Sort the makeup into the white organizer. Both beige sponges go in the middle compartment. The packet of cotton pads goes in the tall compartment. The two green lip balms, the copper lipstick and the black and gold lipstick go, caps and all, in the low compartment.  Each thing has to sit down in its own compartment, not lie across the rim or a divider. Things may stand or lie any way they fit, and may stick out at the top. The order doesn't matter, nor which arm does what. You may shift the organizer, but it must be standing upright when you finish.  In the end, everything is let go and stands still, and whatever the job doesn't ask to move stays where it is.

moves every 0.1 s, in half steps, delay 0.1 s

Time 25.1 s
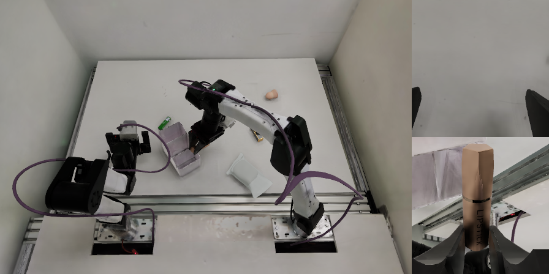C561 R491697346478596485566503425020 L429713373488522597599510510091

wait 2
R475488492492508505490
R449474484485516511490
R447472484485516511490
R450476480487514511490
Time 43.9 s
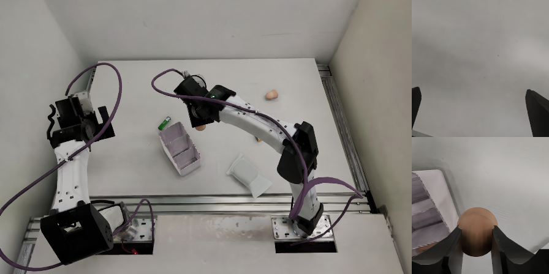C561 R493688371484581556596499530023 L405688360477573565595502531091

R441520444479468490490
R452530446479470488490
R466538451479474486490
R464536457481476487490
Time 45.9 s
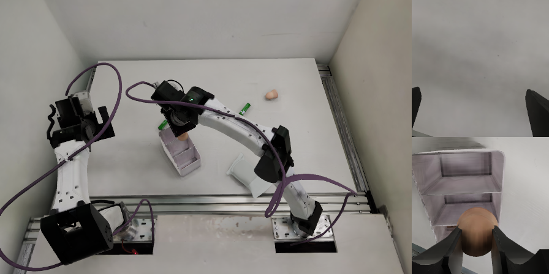C561 R478690362474587542585499553023 L405688360477573565595502531091

R495522492496496496490
R498514496
R502508500
hold
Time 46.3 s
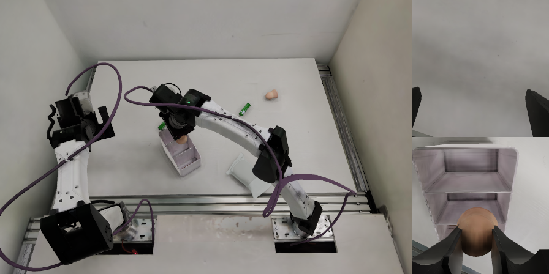C561 R477693360475588539584500555023 L405688360477573565595502531091

hold
R502496502
R500494502
R502494502
R502494502
R500494502
R502494502
R502494502
R502494502
R502494502
R502494502
R500494502
R500494500
R502488502
R502482502500498502490
R502488502
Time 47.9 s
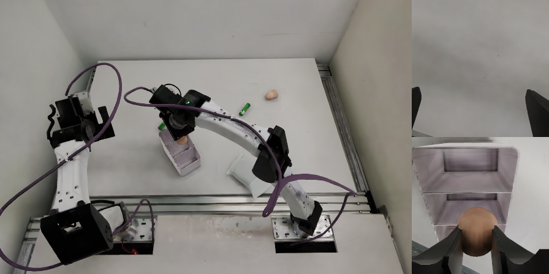C561 R477694360475589539584499555023 L405688360477573565595502531091

R502498502
R504534500
R504562500
R502574500
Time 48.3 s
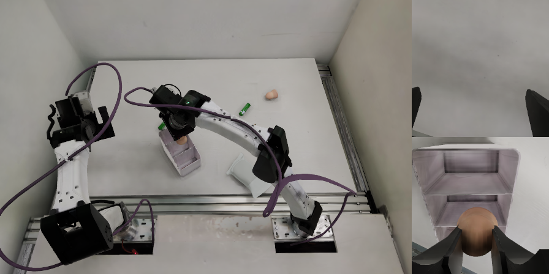C561 R477696360476589538583499555023 L405688360477573565595502531091

R493540507505498508490
R483516511507498513490
R489520507505498510490
R492524505503498508490
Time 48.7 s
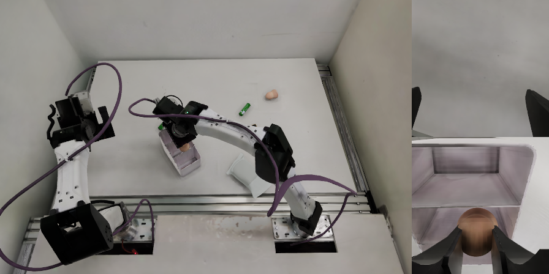C561 R478707360477590538583498555023 L405688360477573565595502531091

R494520504502500506490
R494512504502500506490
R494506504502500506490
R496506504502500506490
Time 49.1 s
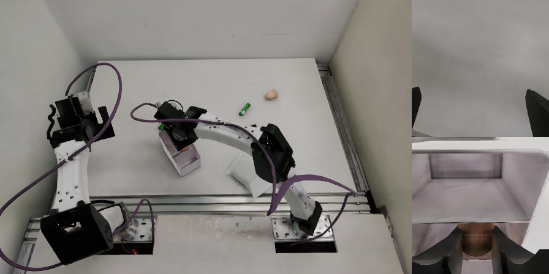C561 R478712360476589538583498555023 L405688360477573565595502531091

R498508502
R500510502
R500506502
hold
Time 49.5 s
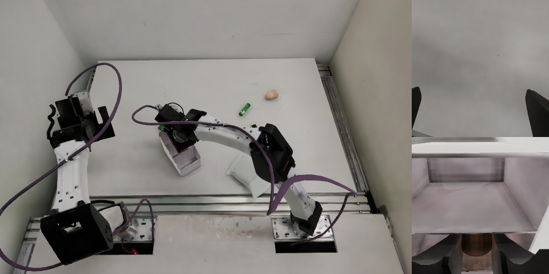C561 R478715360476589539583498555023 L405688360477573565595502531091

R498492502
R498488502
R500488502
R500488502
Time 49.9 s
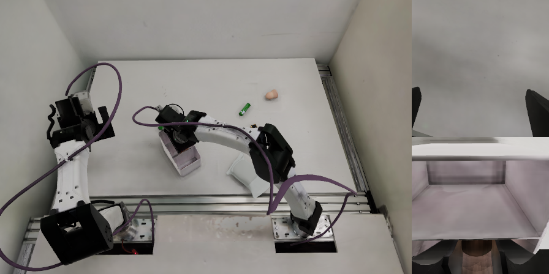C561 R477716360476589539583499555023 L405688360477573565595502531091

R500488500
R498488500
R498492500
hold
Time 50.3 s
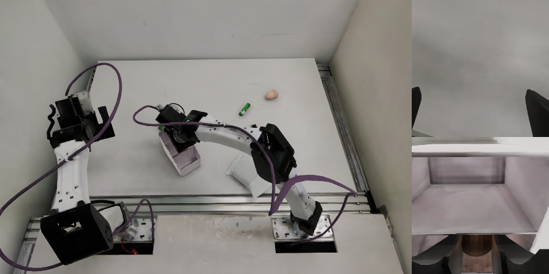C561 R477715360475588540583499555023 L405688360477573565595502531091

hold
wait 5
R500502500500498500517
R500502500500498500517
R500502500500500500516
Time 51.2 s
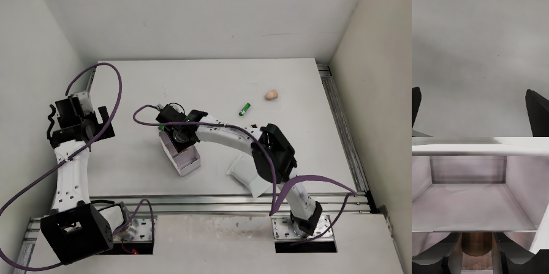C561 R477715360474588539583500556030 L405688360477573565595502531091

hold
hold
hold
hold
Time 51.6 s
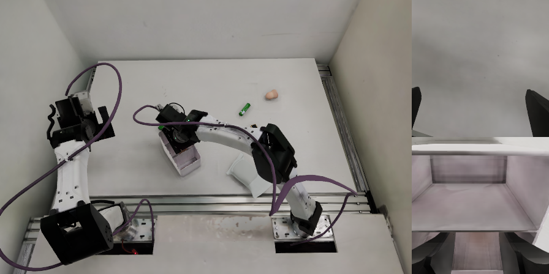C561 R477715360474588539583500556039 L405688360477573565595502531091

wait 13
R500478500
R500454500
R502418500
R502388502
R512408501500502498515
R524444496498502494515
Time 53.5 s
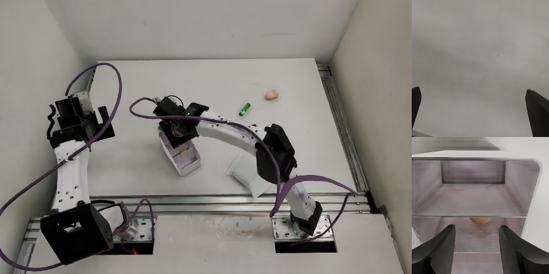C561 R475703361471587541583501556041 L405688360477573565595502531091

R540486493493502489511
R546496496493504491500
R563498509498506494500
R582502516498506496500
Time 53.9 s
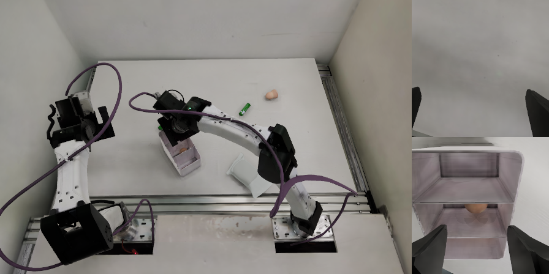C561 R479701361474588539584500555053 L405688360477573565595502531091

R586498521502506502500
R579490530505506508500
R571492532507504509500
R567498531507502509500
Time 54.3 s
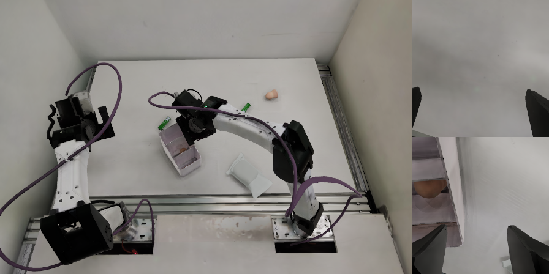C561 R494704363480590539587498549053 L405688360477573565595502531091

R546500524505498508500
R548502524504498506500
R552502526504498506500
R568508527504500506500
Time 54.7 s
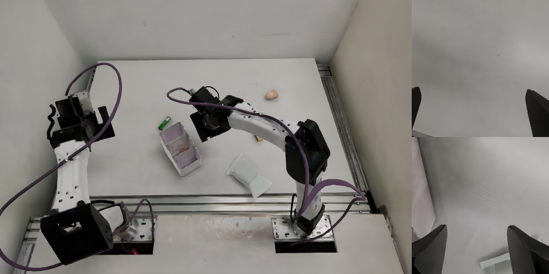C561 R505706367481589541589498546053 L405688360477573565595502531091

R554502522504500506500
R554500526504500506500
R552502526504498506500
R566510525504498506500
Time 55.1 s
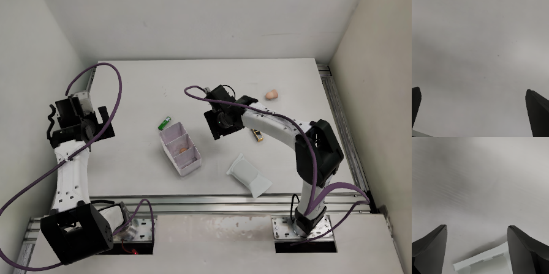C561 R516708370482589542591499542053 L405688360477573565595502531091

R554506520
R556504526504500506500
R554504528506498506500
R564510527504498504500
